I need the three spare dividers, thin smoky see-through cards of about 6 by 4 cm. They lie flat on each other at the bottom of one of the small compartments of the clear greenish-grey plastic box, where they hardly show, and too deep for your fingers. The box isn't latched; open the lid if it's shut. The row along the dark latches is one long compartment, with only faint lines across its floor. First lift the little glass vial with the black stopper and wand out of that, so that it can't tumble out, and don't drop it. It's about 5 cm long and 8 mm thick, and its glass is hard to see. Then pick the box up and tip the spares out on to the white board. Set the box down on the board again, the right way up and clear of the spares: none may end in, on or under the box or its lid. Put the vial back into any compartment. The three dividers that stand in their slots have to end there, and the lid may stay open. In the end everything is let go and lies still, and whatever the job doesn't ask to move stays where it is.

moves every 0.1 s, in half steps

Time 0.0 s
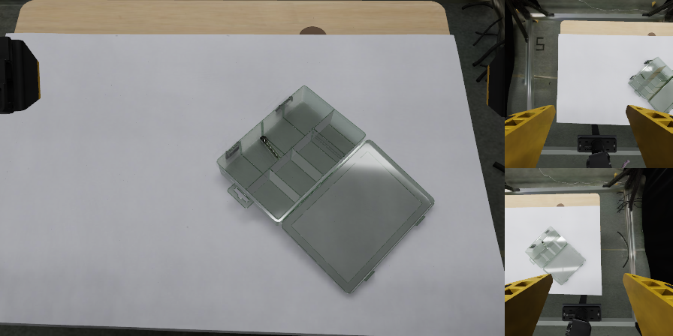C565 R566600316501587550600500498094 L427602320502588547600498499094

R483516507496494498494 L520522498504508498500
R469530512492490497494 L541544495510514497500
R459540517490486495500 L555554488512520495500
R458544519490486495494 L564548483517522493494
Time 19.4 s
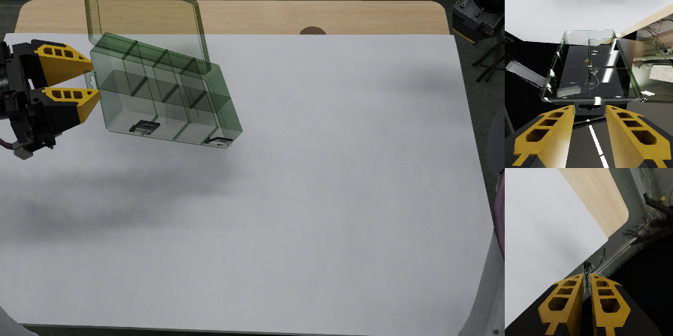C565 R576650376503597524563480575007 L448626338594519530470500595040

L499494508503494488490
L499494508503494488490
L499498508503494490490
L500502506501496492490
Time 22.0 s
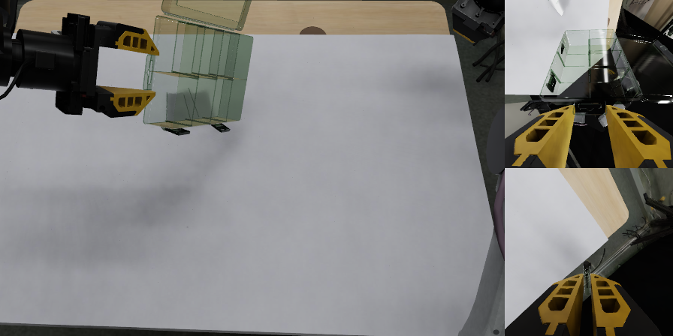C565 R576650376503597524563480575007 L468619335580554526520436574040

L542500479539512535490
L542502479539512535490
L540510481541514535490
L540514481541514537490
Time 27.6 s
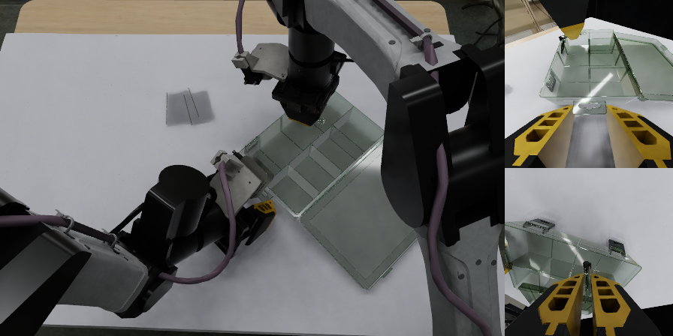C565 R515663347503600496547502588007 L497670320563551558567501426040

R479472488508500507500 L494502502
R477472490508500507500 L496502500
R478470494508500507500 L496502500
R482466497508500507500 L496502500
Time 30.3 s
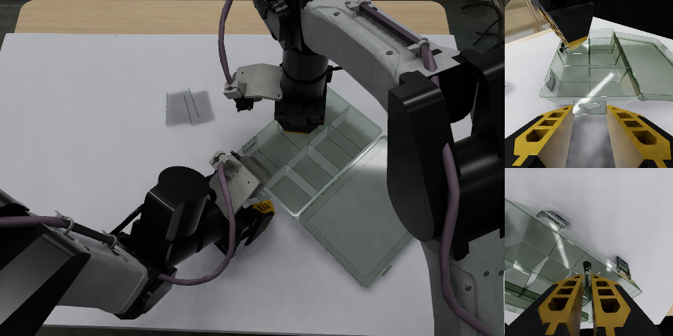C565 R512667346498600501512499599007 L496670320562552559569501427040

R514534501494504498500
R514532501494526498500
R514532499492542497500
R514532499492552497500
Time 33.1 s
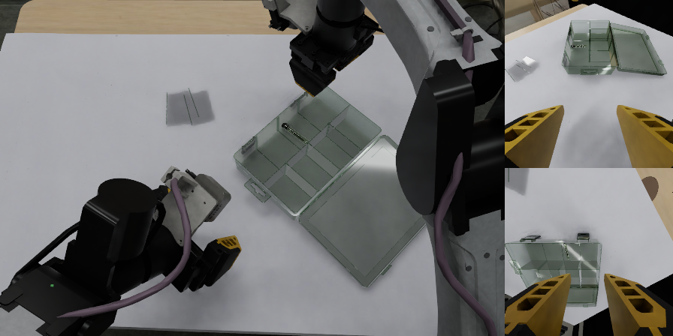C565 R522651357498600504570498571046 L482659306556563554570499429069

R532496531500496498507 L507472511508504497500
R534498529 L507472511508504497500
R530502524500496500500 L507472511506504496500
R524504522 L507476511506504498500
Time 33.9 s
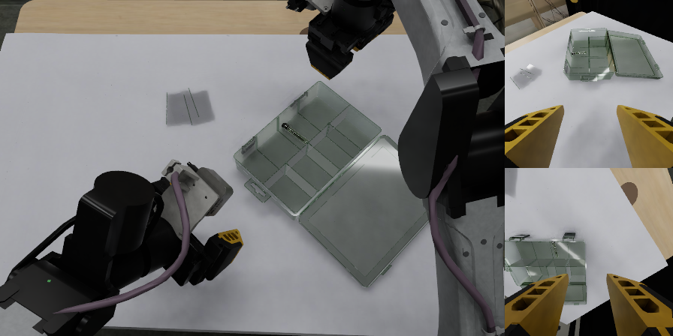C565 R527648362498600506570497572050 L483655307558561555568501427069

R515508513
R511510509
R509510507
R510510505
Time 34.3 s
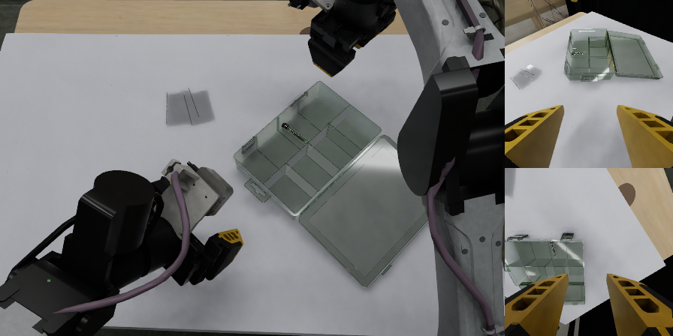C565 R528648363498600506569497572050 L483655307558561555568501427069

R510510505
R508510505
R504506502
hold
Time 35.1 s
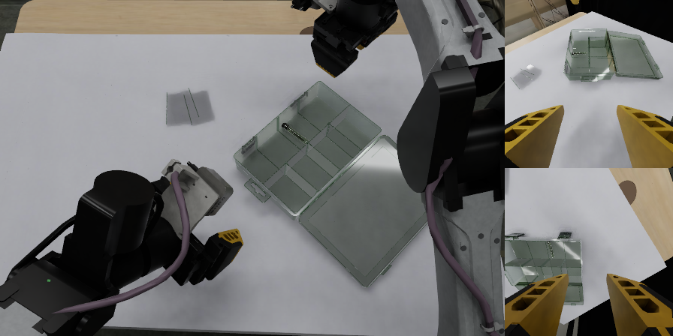C565 R529650363498600505569498572050 L483655307558561555568501427069

hold
hold
hold
hold
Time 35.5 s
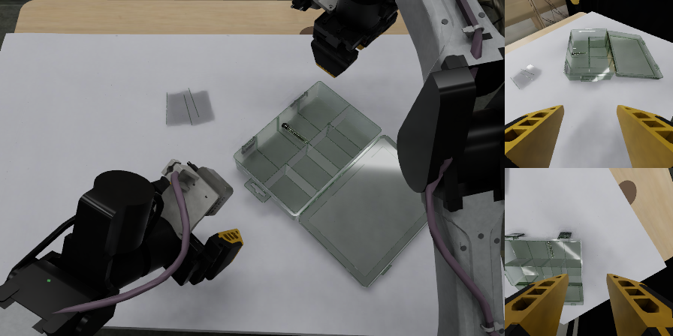C565 R529650363498600505569498572050 L483655307558561555568501427069

hold
hold
hold
hold
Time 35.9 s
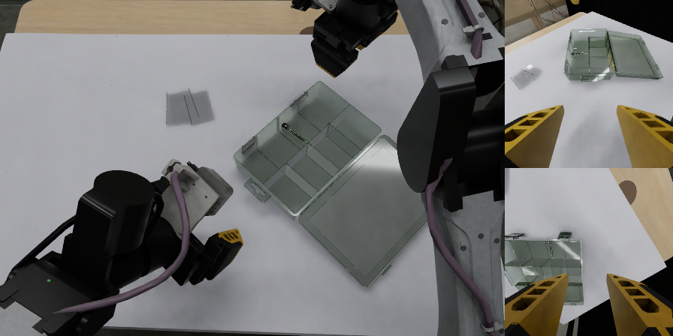C565 R529650363498600505569498572050 L483655307558561555568501427069

done
